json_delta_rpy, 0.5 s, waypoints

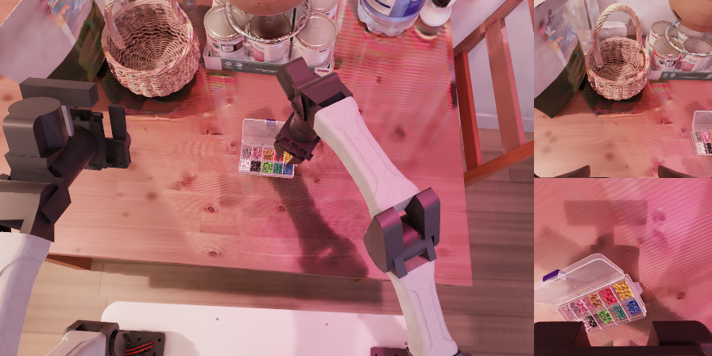R 393 -12 79, 6 12 -99, -48 -86 -14, 17. L 343 297 257, 78 -2 -62, -2 -100 0, 74. Camera 72 13 933, 31 1 -95, 6 -100 1

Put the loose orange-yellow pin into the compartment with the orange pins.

{"right": {"position": {"x": -40.8, "y": -36.6, "z": 23.2}, "rotation": {"roll": -10.9, "pitch": -11.2, "yaw": 25.0}, "grip": 0.36}, "left": {"position": {"x": 0.0, "y": -0.1, "z": -0.1}, "rotation": {"roll": 0.0, "pitch": 0.1, "yaw": 0.0}}}
